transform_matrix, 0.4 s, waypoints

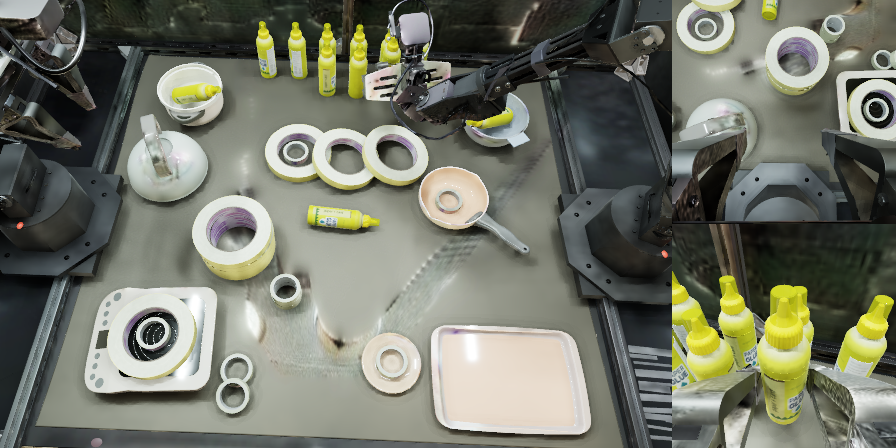R 330 -83 74, 88 23 -42, 26 -97 1, 30. L 9 322 267, -4 -52 -85, -100 -2 6, 55. Camera -368 2 730, 48 0 -88, 4 -100 2
right matrix: 0.399 0.257 0.880 0.330 0.118 -0.966 0.228 -0.083 0.909 0.013 -0.416 0.074; gripper: 0.030
left matrix: 0.047 -0.998 -0.039 0.009 -0.854 -0.020 -0.521 0.322 0.519 0.058 -0.853 0.267; gripper: 0.055

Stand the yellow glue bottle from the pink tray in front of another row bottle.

right matrix: 0.397 0.256 0.881 0.330 0.118 -0.967 0.227 -0.081 0.910 0.014 -0.414 0.052; gripper: 0.020
left matrix: 0.049 -0.998 -0.039 0.009 -0.854 -0.021 -0.519 0.322 0.518 0.058 -0.854 0.267
